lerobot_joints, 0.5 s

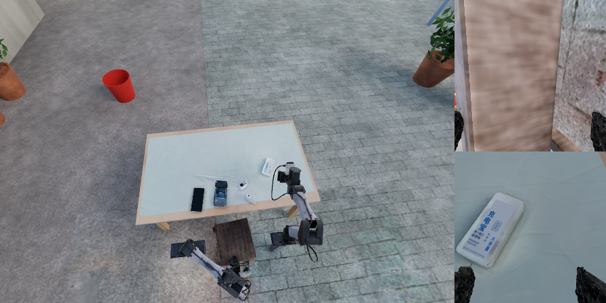R joints -5 72 47 -13 -1 -1, 374 -343 681, 78 -6 -62, -8 -100 0, 75. L joints -130 188 113 -60 -47 -62, -78 22 241, 87 -10 -49, -50 -8 -87, 93. Camera -199 92 1910, 53 -5 -85, -10 -99 0
{"right_j1.pos": -5.1, "right_j2.pos": 71.6, "right_j3.pos": 46.8, "right_j4.pos": -13.3, "right_j5.pos": -0.9, "right_j6.pos": -0.7, "right_grip.pos": 80, "left_j1.pos": -129.8, "left_j2.pos": 187.5, "left_j3.pos": 113.1, "left_j4.pos": -60.5, "left_j5.pos": -46.9, "left_j6.pos": -61.7, "left_grip.pos": 99}

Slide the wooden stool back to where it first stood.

{"right_j1.pos": -5.1, "right_j2.pos": 71.6, "right_j3.pos": 46.8, "right_j4.pos": -13.3, "right_j5.pos": -0.9, "right_j6.pos": -0.7, "right_grip.pos": 79, "left_j1.pos": -137.4, "left_j2.pos": 184.0, "left_j3.pos": 114.3, "left_j4.pos": -68.8, "left_j5.pos": -47.4, "left_j6.pos": -62.9, "left_grip.pos": 100}
